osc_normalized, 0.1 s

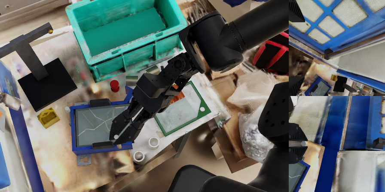R 336 -130 172, 27 80 -54, 94 -34 -4, 11. L 265 227 540, 56 -11 -82, -18 -98 1, 108. Camera 178 19 1032, 16 -31 -94, -88 -47 0

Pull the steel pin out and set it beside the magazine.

[0.016, 0.075, -0.053, 0.000, 0.000, 0.000, 1.00, 0.000, 0.000, 0.000, 0.000, 0.000, 0.000, -1.00]
